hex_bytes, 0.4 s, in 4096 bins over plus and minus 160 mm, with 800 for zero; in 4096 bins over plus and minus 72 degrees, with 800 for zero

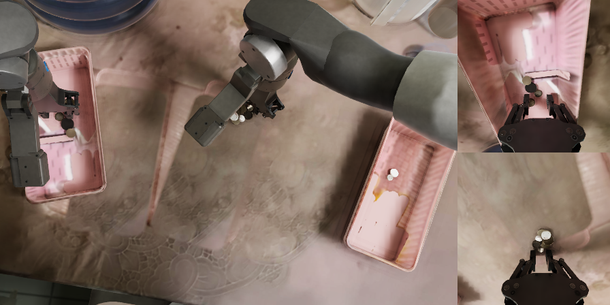R 104 835 249, 0 100 0, -71 0 70, 18. L -209 823 224, 0 100 0, -100 0 -2, 30. Camera 847, 7 98 19, 100 -8 0

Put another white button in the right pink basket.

8278018087FE7FD804EE48058025E87FF7FF7FE8CF
